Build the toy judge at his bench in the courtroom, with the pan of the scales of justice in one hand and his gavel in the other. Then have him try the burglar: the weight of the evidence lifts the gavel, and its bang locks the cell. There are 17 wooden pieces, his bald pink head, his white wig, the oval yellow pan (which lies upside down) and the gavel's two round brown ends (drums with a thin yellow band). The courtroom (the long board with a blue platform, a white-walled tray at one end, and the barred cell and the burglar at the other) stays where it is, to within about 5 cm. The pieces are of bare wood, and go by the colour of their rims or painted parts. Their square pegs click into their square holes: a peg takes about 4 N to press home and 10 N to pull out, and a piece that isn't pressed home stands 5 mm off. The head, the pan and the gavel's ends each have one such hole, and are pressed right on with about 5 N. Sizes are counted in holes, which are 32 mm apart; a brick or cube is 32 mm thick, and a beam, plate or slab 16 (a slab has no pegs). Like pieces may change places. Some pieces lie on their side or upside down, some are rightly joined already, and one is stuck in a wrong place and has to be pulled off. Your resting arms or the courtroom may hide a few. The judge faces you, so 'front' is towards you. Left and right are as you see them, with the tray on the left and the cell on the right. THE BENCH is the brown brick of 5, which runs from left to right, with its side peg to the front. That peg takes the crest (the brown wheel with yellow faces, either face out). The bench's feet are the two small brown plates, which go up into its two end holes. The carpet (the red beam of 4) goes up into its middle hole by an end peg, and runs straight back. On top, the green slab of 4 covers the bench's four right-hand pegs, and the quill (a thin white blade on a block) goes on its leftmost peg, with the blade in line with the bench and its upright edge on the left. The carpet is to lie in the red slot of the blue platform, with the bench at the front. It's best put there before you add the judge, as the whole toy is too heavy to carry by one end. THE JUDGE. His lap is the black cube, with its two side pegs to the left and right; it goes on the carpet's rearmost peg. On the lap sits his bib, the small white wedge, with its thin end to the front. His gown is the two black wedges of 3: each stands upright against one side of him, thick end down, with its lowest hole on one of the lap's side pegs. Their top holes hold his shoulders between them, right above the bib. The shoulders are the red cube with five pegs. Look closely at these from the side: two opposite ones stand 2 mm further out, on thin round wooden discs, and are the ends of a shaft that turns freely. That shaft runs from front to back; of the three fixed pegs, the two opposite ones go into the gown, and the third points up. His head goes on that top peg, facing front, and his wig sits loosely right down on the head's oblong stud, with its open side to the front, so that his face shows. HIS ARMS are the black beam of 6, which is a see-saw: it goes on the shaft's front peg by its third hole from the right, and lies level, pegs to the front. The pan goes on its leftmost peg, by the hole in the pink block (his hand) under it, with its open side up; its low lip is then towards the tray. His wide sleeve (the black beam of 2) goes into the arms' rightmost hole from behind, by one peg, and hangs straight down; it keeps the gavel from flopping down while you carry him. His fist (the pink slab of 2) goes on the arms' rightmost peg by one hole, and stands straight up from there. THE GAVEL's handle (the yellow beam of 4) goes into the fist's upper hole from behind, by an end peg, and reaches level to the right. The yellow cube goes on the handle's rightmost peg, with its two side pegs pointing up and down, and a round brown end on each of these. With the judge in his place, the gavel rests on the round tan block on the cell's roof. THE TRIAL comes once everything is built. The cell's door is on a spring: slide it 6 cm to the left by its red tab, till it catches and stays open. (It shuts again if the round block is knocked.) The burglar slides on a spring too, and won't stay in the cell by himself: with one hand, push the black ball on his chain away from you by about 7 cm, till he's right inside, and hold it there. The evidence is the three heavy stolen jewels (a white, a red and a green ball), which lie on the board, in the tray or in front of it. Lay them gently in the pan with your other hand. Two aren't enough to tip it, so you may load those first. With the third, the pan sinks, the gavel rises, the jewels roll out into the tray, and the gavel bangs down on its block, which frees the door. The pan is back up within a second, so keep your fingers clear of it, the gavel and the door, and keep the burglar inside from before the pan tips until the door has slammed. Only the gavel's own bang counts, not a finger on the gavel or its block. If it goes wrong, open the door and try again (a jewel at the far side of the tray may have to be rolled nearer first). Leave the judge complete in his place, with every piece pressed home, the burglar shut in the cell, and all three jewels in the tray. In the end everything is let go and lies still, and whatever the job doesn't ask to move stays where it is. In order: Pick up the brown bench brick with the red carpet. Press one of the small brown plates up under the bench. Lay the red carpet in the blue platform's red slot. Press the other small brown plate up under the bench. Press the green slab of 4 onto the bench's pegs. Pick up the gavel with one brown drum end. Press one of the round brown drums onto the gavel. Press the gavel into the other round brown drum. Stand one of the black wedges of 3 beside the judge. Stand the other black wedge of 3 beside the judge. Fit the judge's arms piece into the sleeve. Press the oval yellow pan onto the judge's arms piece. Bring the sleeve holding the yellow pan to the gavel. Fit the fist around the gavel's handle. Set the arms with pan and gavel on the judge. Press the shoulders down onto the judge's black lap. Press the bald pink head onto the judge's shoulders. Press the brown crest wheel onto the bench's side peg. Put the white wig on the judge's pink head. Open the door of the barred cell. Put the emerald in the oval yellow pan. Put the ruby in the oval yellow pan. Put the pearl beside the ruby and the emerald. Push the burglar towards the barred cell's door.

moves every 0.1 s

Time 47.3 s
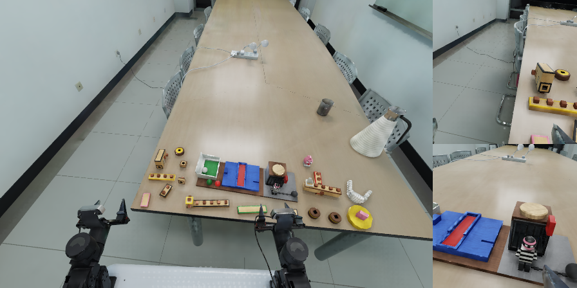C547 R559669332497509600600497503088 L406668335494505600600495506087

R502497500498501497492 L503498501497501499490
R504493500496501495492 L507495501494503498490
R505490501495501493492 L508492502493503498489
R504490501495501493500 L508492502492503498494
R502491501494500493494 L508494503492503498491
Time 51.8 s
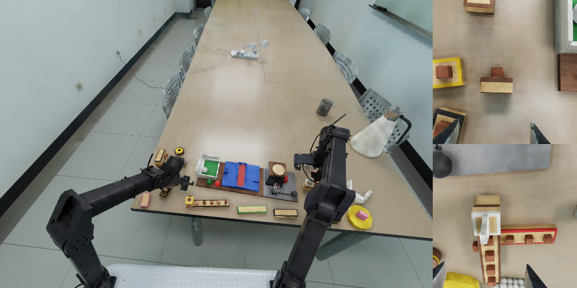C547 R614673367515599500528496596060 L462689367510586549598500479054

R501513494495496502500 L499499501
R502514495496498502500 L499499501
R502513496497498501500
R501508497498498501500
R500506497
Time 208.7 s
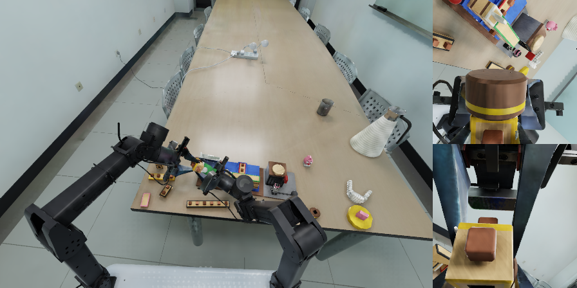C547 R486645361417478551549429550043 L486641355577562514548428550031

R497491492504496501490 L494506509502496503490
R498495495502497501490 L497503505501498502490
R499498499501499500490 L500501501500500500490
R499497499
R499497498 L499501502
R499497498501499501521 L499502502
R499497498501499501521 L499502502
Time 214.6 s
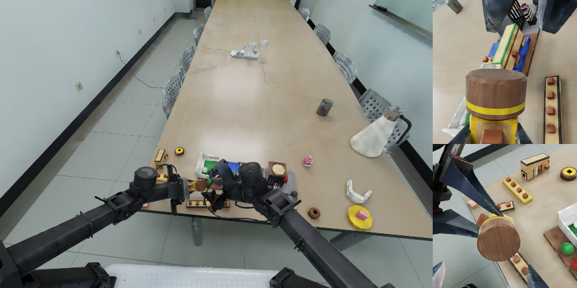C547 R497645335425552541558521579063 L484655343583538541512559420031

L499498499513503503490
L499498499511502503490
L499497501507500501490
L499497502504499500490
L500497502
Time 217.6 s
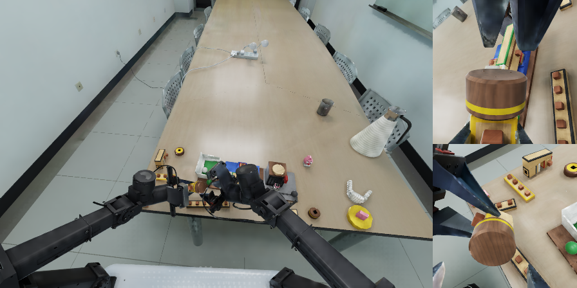C547 R495648336425552540558523578063 L483655342583536543507569428031

R491503507501502502500 L500498501
R491502508 L500498501
R492504507 L500498501
R493502506
R494501506
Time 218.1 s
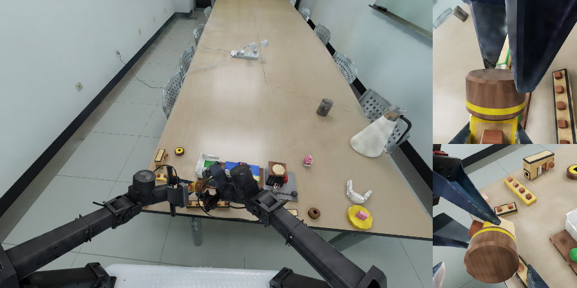C547 R492651338424552540558523578063 L483655343583536543508569428031

R494502506
R496500505
R496500505
R495500505
R496500504
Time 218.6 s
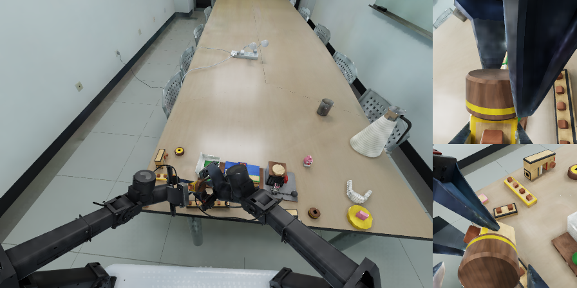C547 R490652339425552540558523578063 L483654343583536543508569428031

R497499504
R499497503
R500497503
R500497502
R500497502
R500497502
R500497502
R500497502
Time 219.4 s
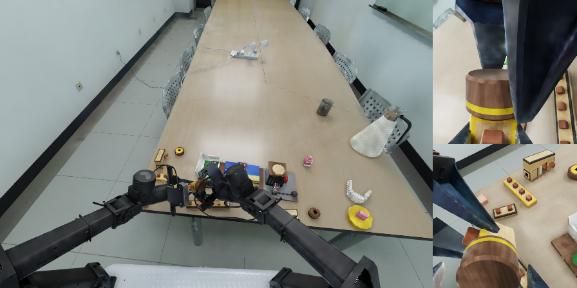C547 R489653339425552541558523578063 L483654343583536543508569428031

R500497502
R500498501
R500498501
R500498501
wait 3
R500499500500500500460
R500499500500500500460
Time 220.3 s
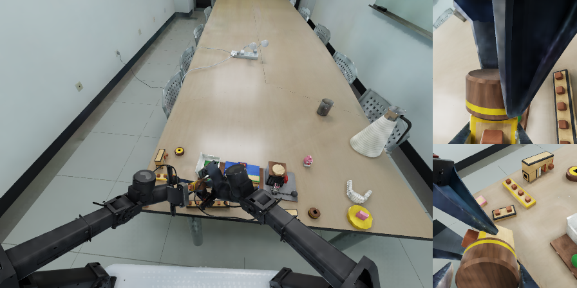C547 R489652340425551542559523578047 L483654343583536543508569428031

R500499500500500500460
R499499499500500500460
R499500499500500500460
R499500499500500500460
hold
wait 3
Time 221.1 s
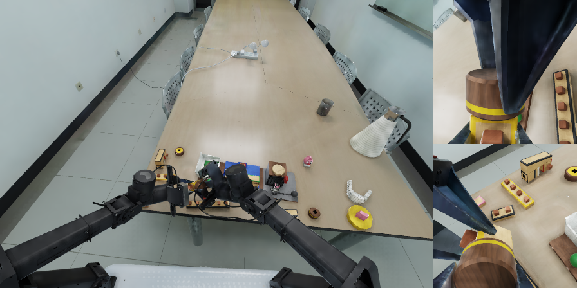C547 R489652340425551542559523577044 L483654343583536544508569428031

L500500499500500500521
L500500499499500500521
L500500500500500500518
hold
L500502500
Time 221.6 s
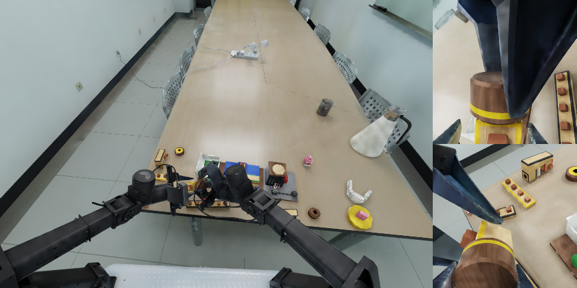C547 R489652340425551542559523577044 L483653343583535544509569428050

L500503499
L500503499
L499503499
L499503500
L499503500
L500503499
L500503499
L500503499
L499503499
L499504500
L499504500
L500503499
L500503499
L500504499
L500503499
L499503499
L499504500
L499504499
L500503499
L500503499
L499504499
L499504500
L499504500
L500503499
L500503499
L500504499
L500504499
L490498495
L481492490
L472491484
L469495481
L472499482498501502500
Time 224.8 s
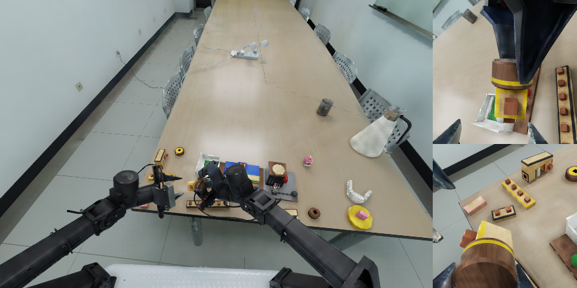C547 R489652340425551542559523577044 L473646338583533546511570430050

R509500507498503499490 L474504490492496501500
R517500513496507498490 L474509499486491501500
R526500518494511496490 L477511503483488500500
R531502519493512494490 L480510504484487499500
R526503515494510495490 L485508504488489499500
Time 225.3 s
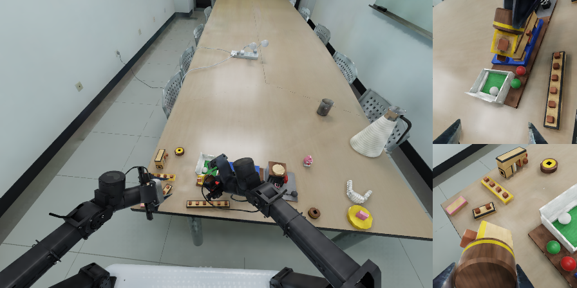C547 R498651347433556548569525568044 L463647338576540552523558422050

R528504513493511495490 L486508504489490500500
R533503513492512495490 L485508504489489499500
R533502513492513494490 L485508504489489499500
R534503511492513494490 L485508504489489499500
R537503509491513495490 L484508504489488499500
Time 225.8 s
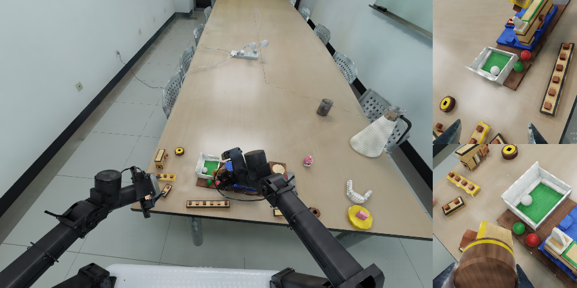C547 R513650353446565553581526552044 L456649341568546558538546420050

R535503508491513495490 L485508503489489499500
R535503505491513495490 L485508502489488499500
R537503503490513495490 L483509502489487499500
R536503502491513496490 L484509502490488499500
R536504501491513496490 L484508502490488498500
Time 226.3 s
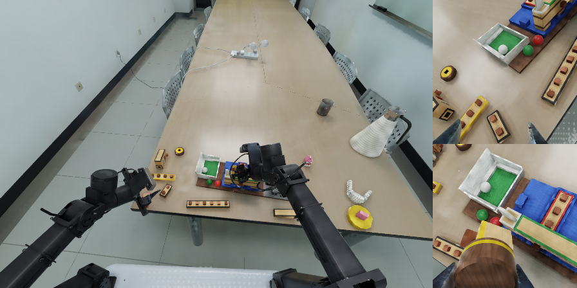C547 R529649356460574554591526532044 L449650342558552563554534423050

R538504499490513496490 L483508501489487498500
R534504499491512496490 L484507500490488499500
R534506497490512496490 L483508500490488499500
R537507496490514497490 L482508500490487498500
R534506496491513497490 L484508499491488498500
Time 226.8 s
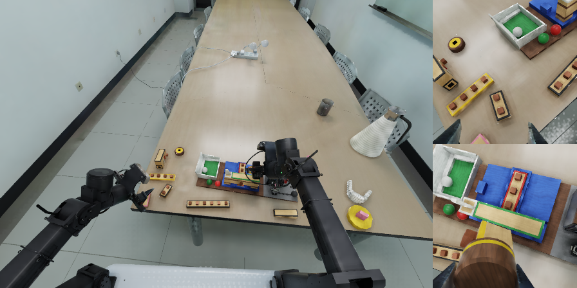C547 R546650356474582552596525510044 L442652343547558566569522431050

R533507495490512497490 L484507498491487498500
R535508494489513497490 L482507498491486498500
R532508494490512497490 L484507498492488498500
R533509493490512498490 L483507497491487498500
R535510492489513498490 L481507496491486498500
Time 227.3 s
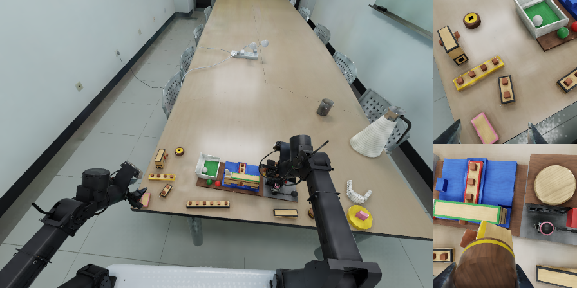C547 R561652355485588545597522488044 L435653343536563568582512445050

R531510492490512498490 L483507496492487499500
R531511490490512498490 L484507496492488499500
R534512490489513499490 L483507495492487498500
R532512490490512499490 L485507495493488498500
R530513489489512499490 L487507495494490499500
